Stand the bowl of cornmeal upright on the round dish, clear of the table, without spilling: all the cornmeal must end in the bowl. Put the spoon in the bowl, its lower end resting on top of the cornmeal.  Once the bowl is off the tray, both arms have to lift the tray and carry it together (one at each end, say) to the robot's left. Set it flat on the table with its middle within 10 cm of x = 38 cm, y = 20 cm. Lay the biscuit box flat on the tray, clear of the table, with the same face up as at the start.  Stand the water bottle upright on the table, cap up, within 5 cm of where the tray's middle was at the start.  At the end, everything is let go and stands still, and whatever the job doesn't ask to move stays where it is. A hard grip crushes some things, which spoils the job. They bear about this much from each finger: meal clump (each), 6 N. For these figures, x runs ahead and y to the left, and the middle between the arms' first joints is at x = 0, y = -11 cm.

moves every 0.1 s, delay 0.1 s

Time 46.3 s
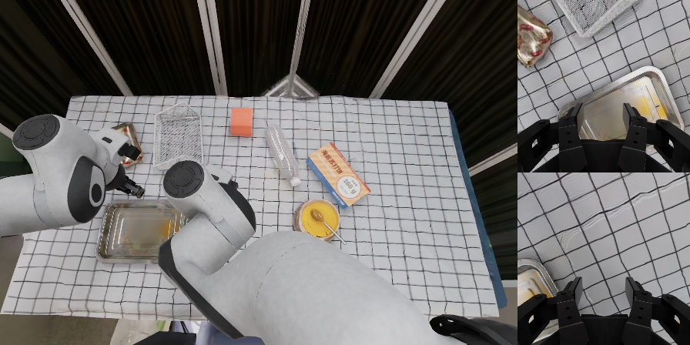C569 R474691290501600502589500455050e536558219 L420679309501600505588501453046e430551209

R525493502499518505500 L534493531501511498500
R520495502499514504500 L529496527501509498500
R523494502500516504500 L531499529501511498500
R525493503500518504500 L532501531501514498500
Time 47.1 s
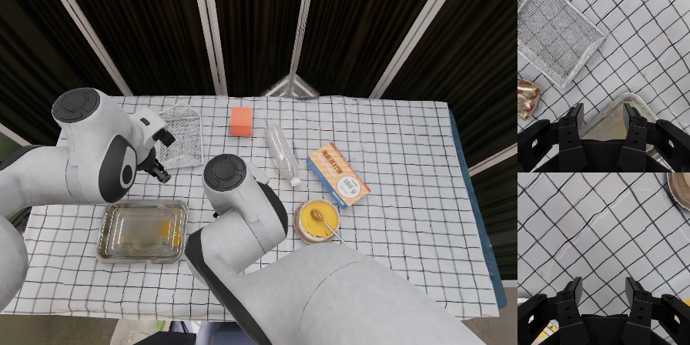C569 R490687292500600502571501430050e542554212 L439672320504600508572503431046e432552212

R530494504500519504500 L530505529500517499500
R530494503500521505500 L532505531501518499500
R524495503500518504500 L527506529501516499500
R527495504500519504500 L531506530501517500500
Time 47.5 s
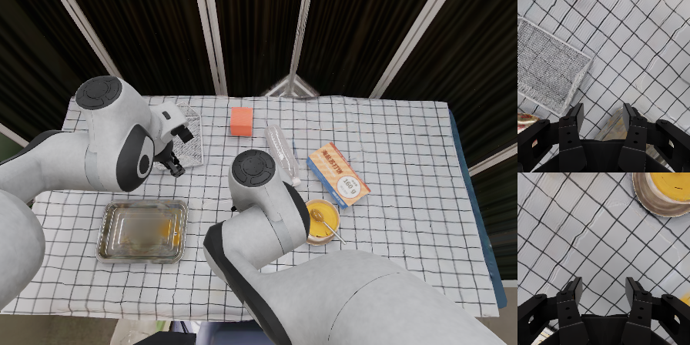C569 R500685293499600502557502418050e545553208 L450671324507599508558503419046e432553216

R529495504500521505500 L533507531501518500500
R526497504500519505500 L529508530501516500500
R528497504500519505500 L533508531501517500500
R530497505501520504500 L535509532501518500500
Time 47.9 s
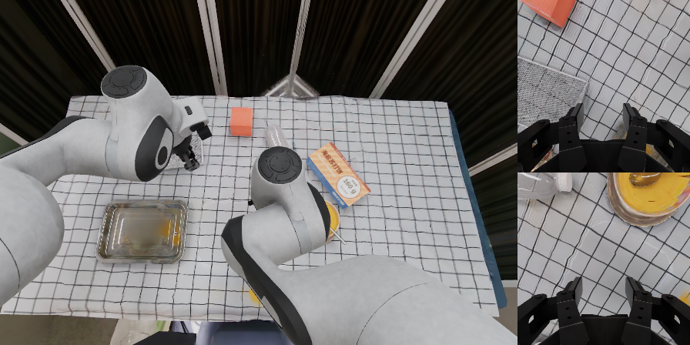C569 R510684294498600502541503409050e548552205 L460670329509599509543504410046e432555221

R526497504501519504500 L532509531501517499500
R528498505501520504500 L535510532501517499500
R530498505500521505500 L537510533502518499500
R527498505500519505500 L532510531502516500500
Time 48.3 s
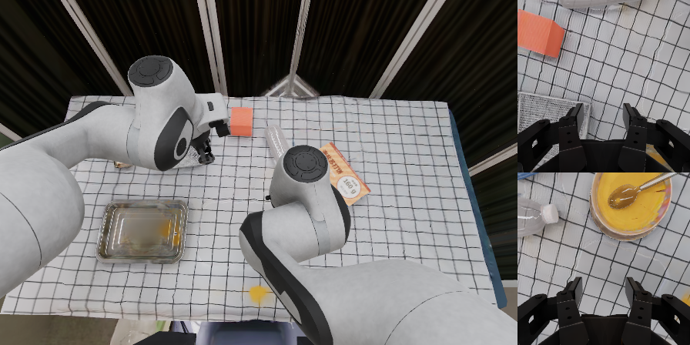C569 R519683295498600503524503403050e550551203 L471670334511599508525505403046e432557226

R530499506501520504500 L536511532502518499500
R532499506501522504500 L537511532501519499500
R526499505501519504500 L531511530501516499500
R529500506501520504500 L533512531501517499500
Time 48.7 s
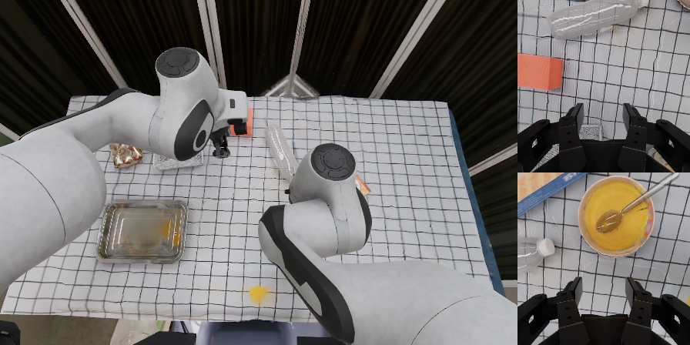C569 R529683296497600503505503400050e552551202 L483670338513599508505507400046e433561233

R532500507501522504500 L536513532502519499500
R526501506501518504500 L528512528502516500500
R530502507501520504500 L532513529502518499500
R534502507501523504500 L535514530502520499500
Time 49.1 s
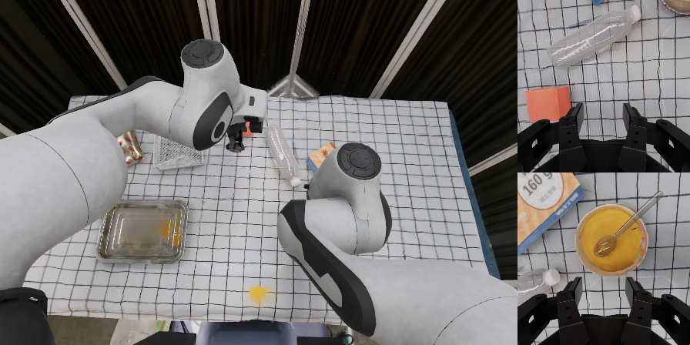C569 R539683297497600503487503401050e553550201 L493671342514599507486509401046e435565239

R525502506501518504500 L525513527502515499500
R526502507502518504500 L529514528502514499500
R526503507502519504500 L532515528502514499500
R525504507502518504500 L533515528501514500500
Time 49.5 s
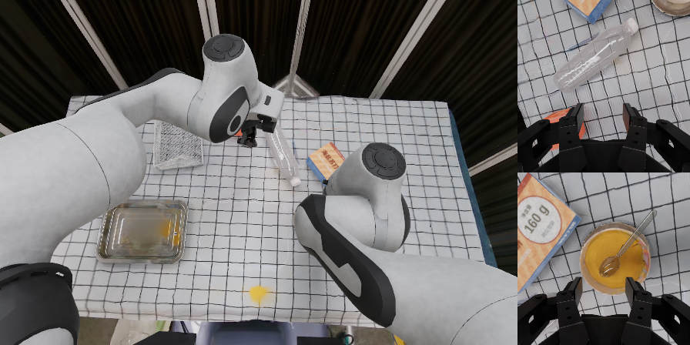C569 R549683298496600504470503405050e555550201 L503672346516599506468511406046e437570245

R527504507501518504500 L538517528501514499500
R527505508501518504500 L541519529502514499500
R528506509501519503500 L543521530502515499500
R520506509501515503500 L531520527501510499500
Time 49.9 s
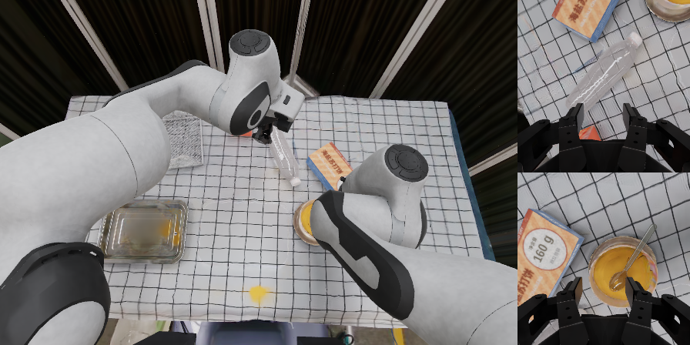C569 R557684298496600505454503411050e556550201 L515673348517598504453512413046e441576250

R522507510501516503500 L532522525501511499500
R525508511501517503500 L532524525502513499500
R527509512501518503500 L532524524502514499500
R532511513501520503500 L537527523503515499500
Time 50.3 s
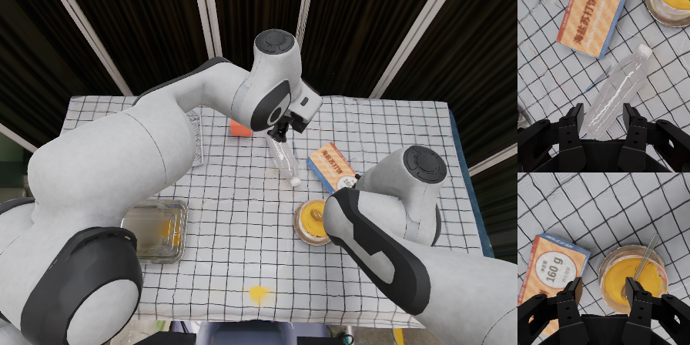C569 R564683298496600506442503419050e557550201 L526676350518598503440513421046e446583256

R535512514500521503500 L540529522503516499500
R532513515500519503500 L535528522502514499500
R533516517500520503500 L535530522502516499500
R533518519500522503500 L534533523503517499500
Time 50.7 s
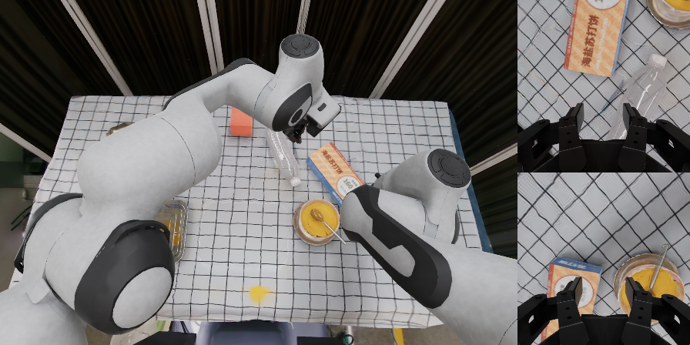C569 R574684298496600507428502431050e559551202 L539680351519598501426515434046e453592259

R527518519500519503500 L527531523503514499500
R522527518500514502500 L519537522502508499500
R518535518500509502500 L512543521501503499500
R512540517500506502500 L503546520
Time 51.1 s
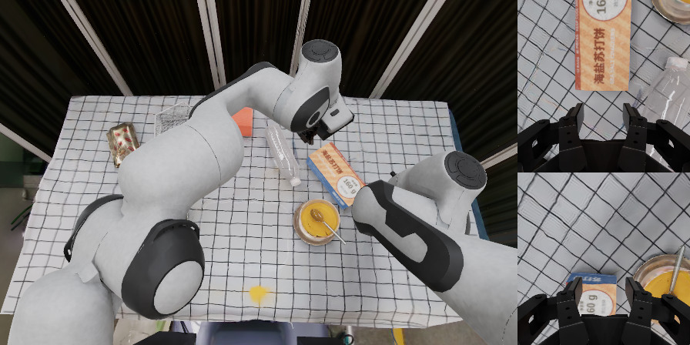C569 R581687298496600508418501443050e560552206 L549686351520598499417516447046e460602262

R509541516500503501500 L497545520
R507538515 L493542519502497500500
R505529515 L492532519502497501500
R504525515 L492527519503497501500
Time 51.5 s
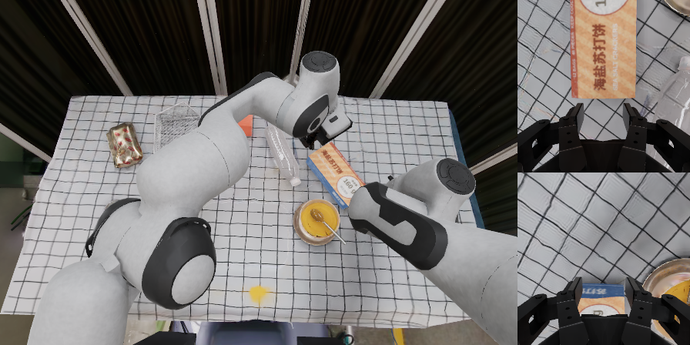C569 R583695299496600508416501446050e561554213 L551695352520598497416516448046e463609263

R503522515 L493525519504497501500
R503521515 L493525518504497501500
R504521514 L493526517504497500500
R504521514 L493526517504497500500
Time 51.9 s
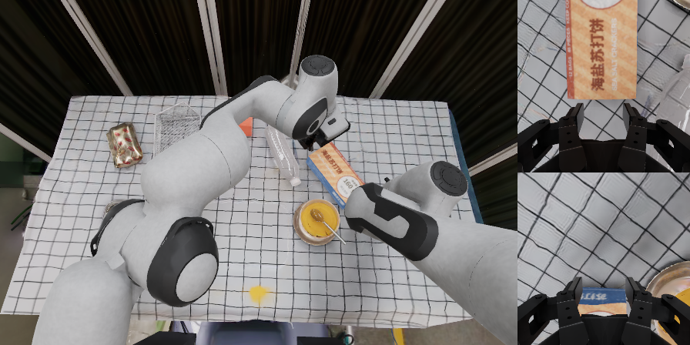C569 R583699299496600508416501446050e561555217 L551698352520598497416516449046e463612264

R505521514 L493527517503497500500
R505521514 L492527517503497501500
R505519514 L493524517503497501500
R505516513 L493521518504497500500
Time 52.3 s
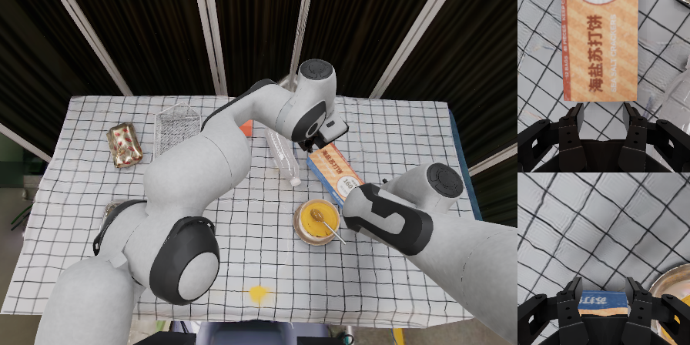C569 R583701299496600508416501446050e561556219 L551701352520598496416516449046e463613264

R504514513 L493518517504497500500
R504512513 L493516517504497500500
R504512513 L492516517504497501500
R504512513 L492516516503497501500
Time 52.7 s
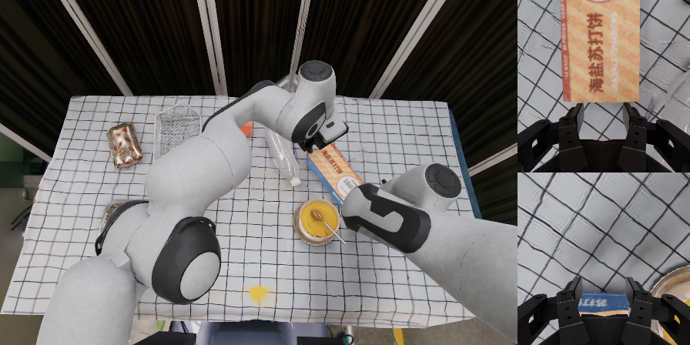C569 R583702299496600508416500446050e562557220 L551701353520598497416516449046e464614264

R504512511 L493515514502496500500
R503511507 L496511510501497500500
R502508503 L499506506
R500503501 L501501502
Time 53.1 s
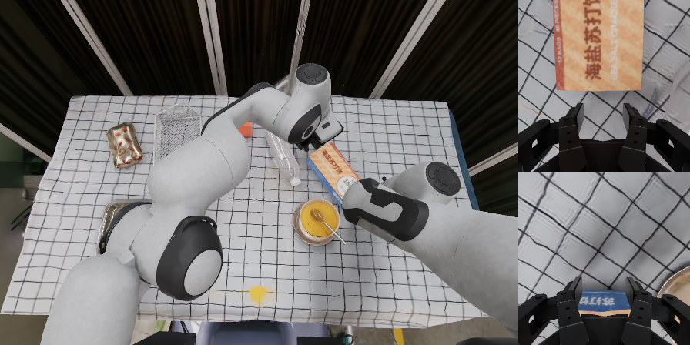C569 R584705302495600509416500446050e562558224 L549706356520598500416517448046e464617265

L503496500
R499496499 L503495498
R499495498 L502496497
R499495498 L500498496
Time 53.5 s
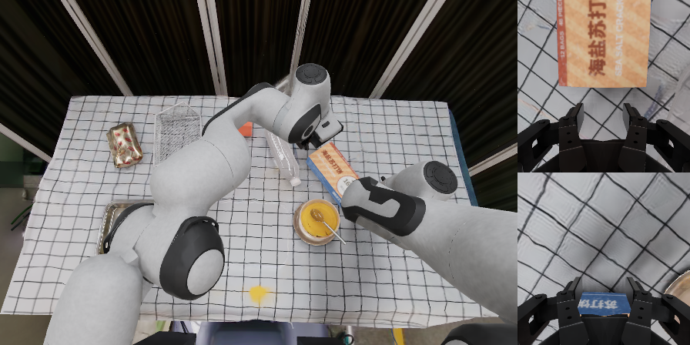C569 R584706303495600508416500446050e563559226 L549706357520598501417518447046e464619265

R499496498 L498499497
R499496498 L497499497
R499496498 L497499497
R499496498 L497499497
R499496497 L497499498
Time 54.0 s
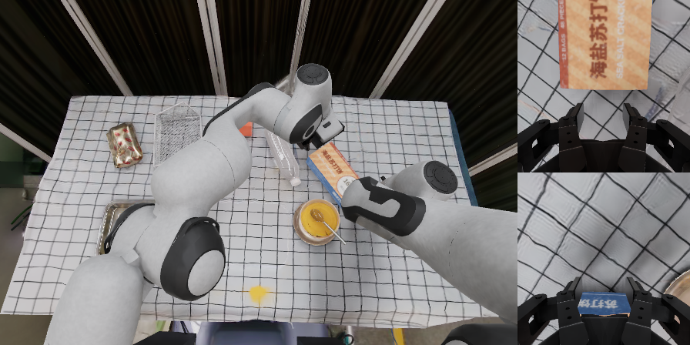C569 R584706303495600508416500446050e563559225 L550706357520598500417517447046e464619264

R499497497 L498499498
R499498496 L498498499
R499500495 L498498499
R499500495 L499499499
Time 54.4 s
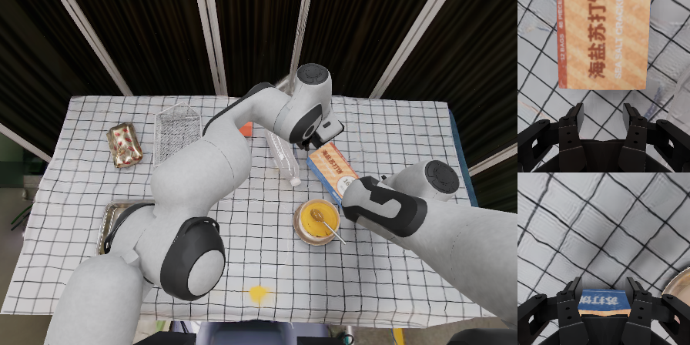C569 R584705303495599509416501446050e563559225 L549706357520598500417517447046e464619264

R499500497
L500500498
L500501498
hold
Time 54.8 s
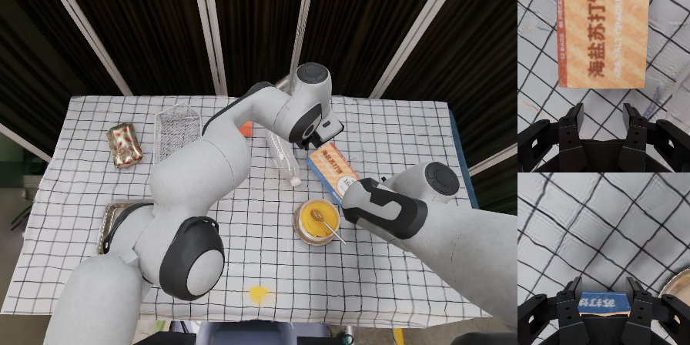C569 R584705302495599509416500446050e562559224 L549705357520598500417516447046e464618265

hold
hold
hold
hold
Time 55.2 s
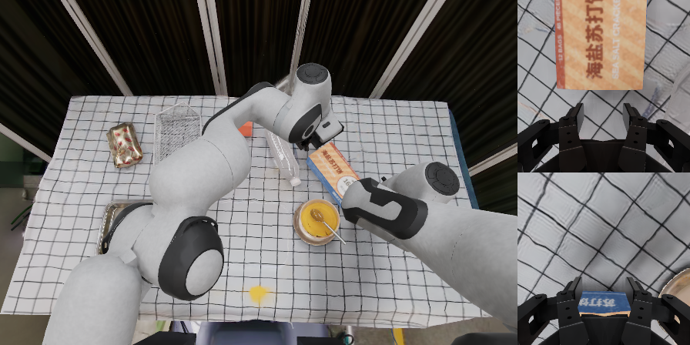C569 R584705302495599509416500446050e562559224 L549705356519598499417516447046e464618265

R498500505 L503500498
R496500509 L505500495
R494500513 L507500493501499499500
R492500516 L508500492
R492501517 L508500491
R493503517 L507500491
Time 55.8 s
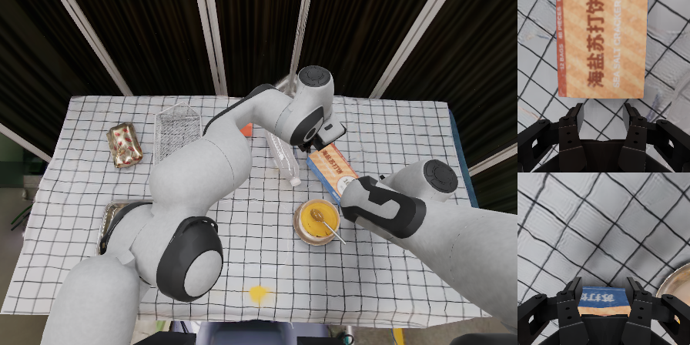C569 R582704304495599509417500445050e562559224 L551705354520598499417517447046e464616264

R493504517 L506500492
R494506517 L506500492
R495506516 L505500494
R496507515 L505500495
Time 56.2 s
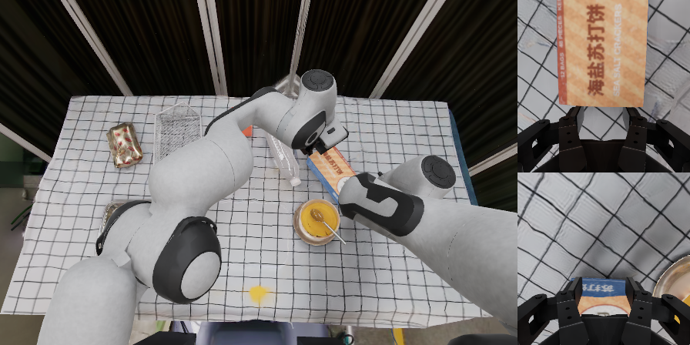C569 R581703305494599509417500444050e562559224 L552705352520598500417517447046e463614264

R496505515 L505499496
R497504515 L505497497
R497499515 L505493497
R497495515 L505489498
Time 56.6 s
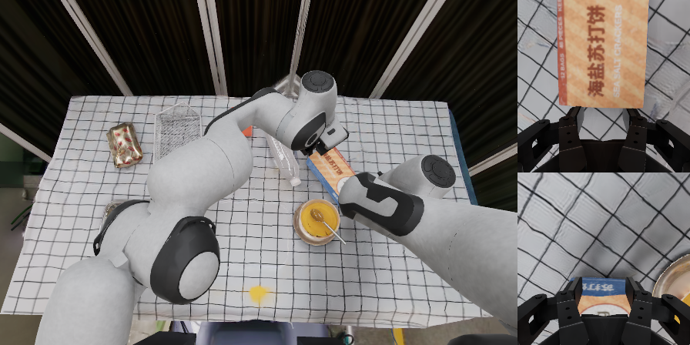C569 R581703305494599508417499445050e562559224 L552705351520598500417517447046e463613264

R497488516 L504483498
R496481515 L504479497
R496475514 L503476496
R496471513 L503475495
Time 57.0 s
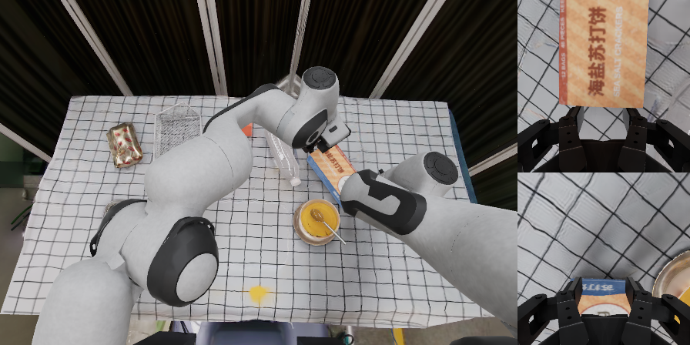C569 R581702306493599508416498445050e561558223 L552701352520598502417518447046e463611263

R496477512 L503482493
R497484511 L504489492497500500500
R497491510 L504496492496500499500
R498496510 L505500491496500499500
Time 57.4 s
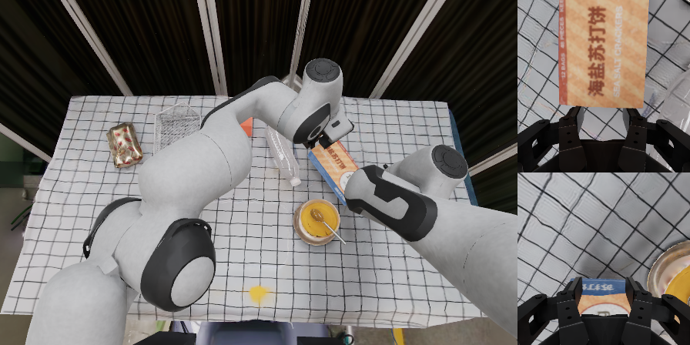C569 R581696307492599508416498445050e561556219 L552695353519598504417518447046e462608263

R497498510 L505501492496500499500
R497498510 L505501492496500499500
R498498509 L506500493497500499500
R499498509 L508500493497500498500
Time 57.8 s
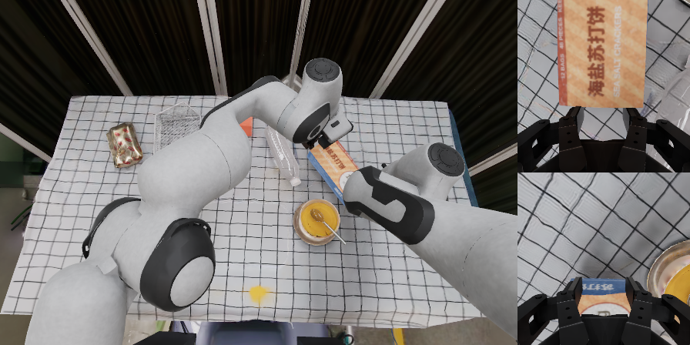C569 R580696307494600507416499445050e561556219 L551695353519598503417517447046e462608263

R500498509 L508499493497500498500
R500498509 L509499493497500498500
R499498509 L509499493497500498500
R499498508 L508500493497500498500
R499499508 L508500493497500498500
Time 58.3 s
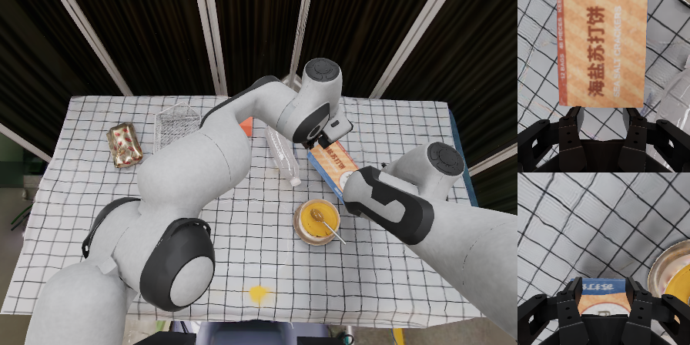C569 R580695307495600507416500445050e561556219 L551695353519598503417517446046e462607263

R499499508 L508500493497500498500
R498499508 L508500493497500498500
R498499508 L508500493497501498500
R498499508 L508500493497501498500
R493486507 L503487491497501498500
R488474505 L497475490497501498500
R480466502 L488467487497500498500
R474461500502499501500 L481463483
R470464497502497501500 L475467478498499499500
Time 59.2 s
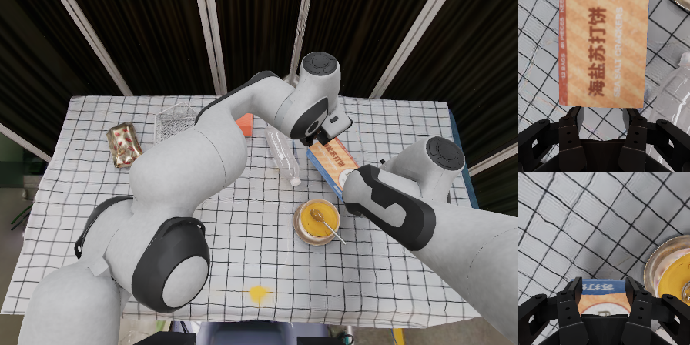C569 R578691308495600507416500446050e560555216 L549690353519598503418518445046e460604262

R469470494502496501500 L473473475498498499500
R470479493502495500500 L473482472498496499500
R472486493502494500500 L473490472498494499500
R472491494502493500500 L473495471498493498500
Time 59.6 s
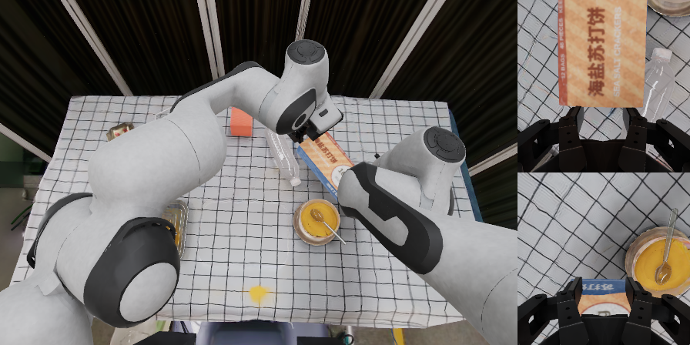C569 R571682306494600506419499442050e559552208 L539682351519598503420517443046e452592260

R472494495502493500500 L472497472498492498500
R470495496502492500500 L470498472499492498500
R469496496502491500500 L469498472499492498500
R467496496503491500500 L467498471499491498500
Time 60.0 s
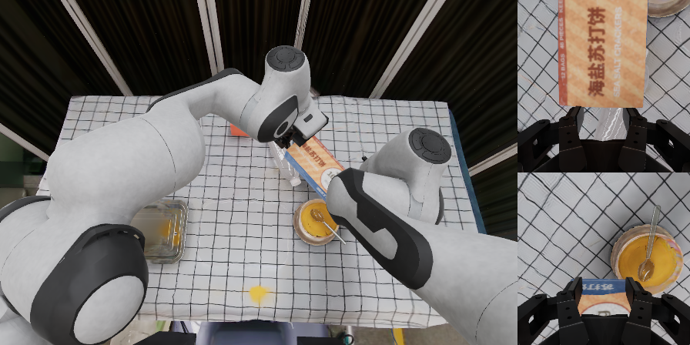C569 R563681304494600505423499436050e557551205 L529681346518598504424516437046e446583256

R465496496503490501500 L465497470499491498500
R463496496503490501500 L464497470499491498500
R462496496503489501500 L462497469500491498500
R461497495503489501500 L462497469500491498500
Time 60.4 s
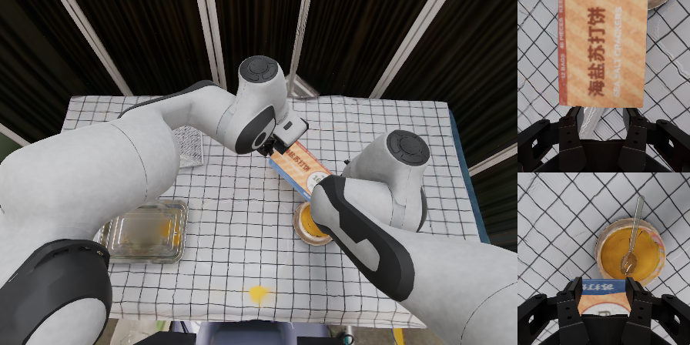C569 R554681303494600504428498430050e556551204 L516681341517598505430516430046e440575250

R460497495503489501500 L462497469500491498500
R468497497503491501500 L473497474500493498500
R468497497504492501500 L474497475500493497500
R467498498504492501500 L474497476501493497500
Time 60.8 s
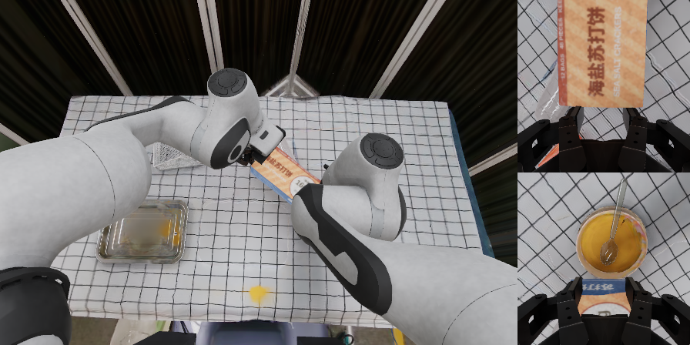C569 R544682300493600503435498424050e554551203 L502682335517598506437515424046e435567242

R469498499504493502500 L478497479501494497500
R465498499504492502500 L474497478501495498500
R463499499504492502500 L471496478502495498500
R464499499504492502500 L473495479502495498500
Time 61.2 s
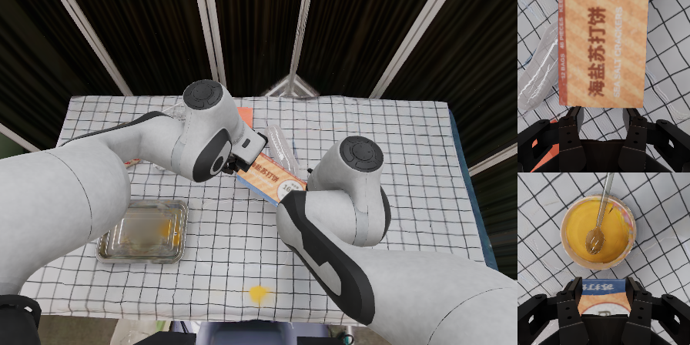C569 R536682299494600502441498419050e553551203 L491683330516598506444515419046e432563236

R461500499504492502500 L470496479502495498500
R459500499504492502500 L469496479502495498500
R459501500504492503500 L469496480502495498500
R457502500504493503500 L468496480503495498500
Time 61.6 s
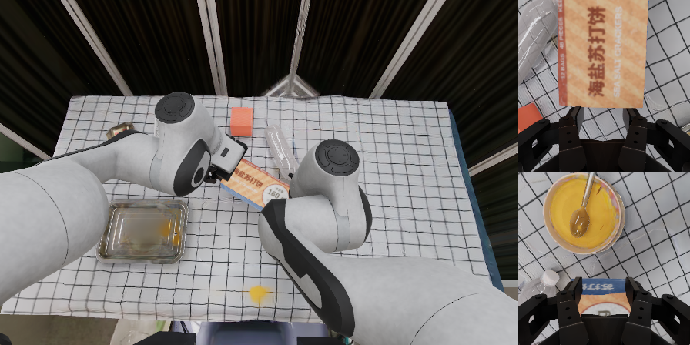C569 R526682296494600502448498414050e551551202 L479684324516598507450514414046e431559229

R456503500503493503500 L467495481503494498500
R456505501503494503500 L468495482504495499500
R454506501503494503500 L466494483504495499500
R452507502502494503500 L465494484504495499500
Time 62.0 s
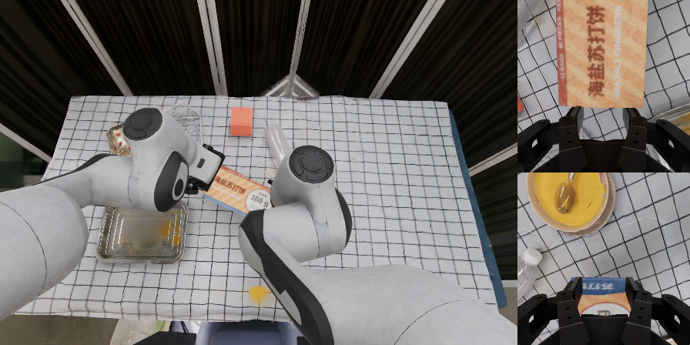C569 R515682294493600503456500410050e550551202 L466685318516598508458514410046e431555222

R453509503502494503500 L466493486504495500500
R451510504501494503500 L465493487504495500500
R450512504501494503500 L464493488504495500500
R451513505501495503500 L465493489504496500500
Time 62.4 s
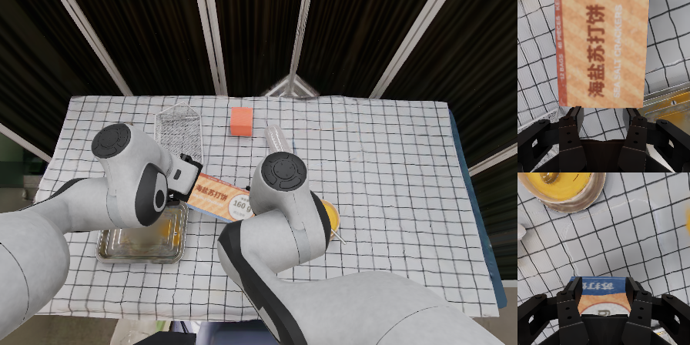C569 R504681291493600503463500407050e548551202 L454686311516598509465514407046e432553216

R449514505501494502500 L464493489504496500500
R449514505501494502500 L463494489504495500500
R449514505501494502500 L464493489504495500500
R449514505500494502500 L464493489504495500500
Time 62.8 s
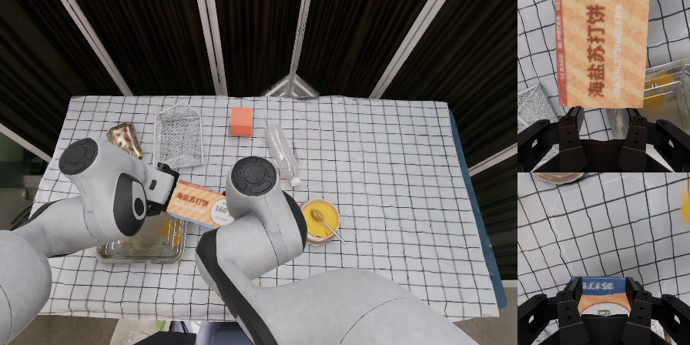C569 R492682289492600503470500405050e545552205 L441687306515598510472514405046e432552211

R448514505500494502500 L463493489504496500500
R449514505500494502500 L464493490504496500500
R448514504500494502500 L464493490504496500500
R447514503500494502500 L463494489504495500500
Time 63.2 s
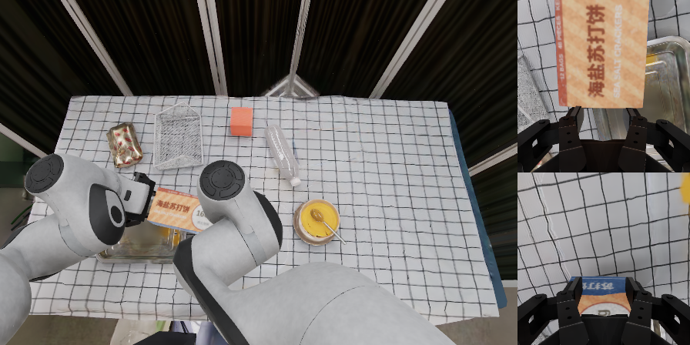C569 R480683288492600502477500403050e541554209 L428688300514598511479514403046e433551207

R448514503500494502500 L464494489504496500500
R447514503500494503500 L463494489504496501500
R446514503499493503500 L463494489503496501500
R447513503499493502500 L464494490503495500500
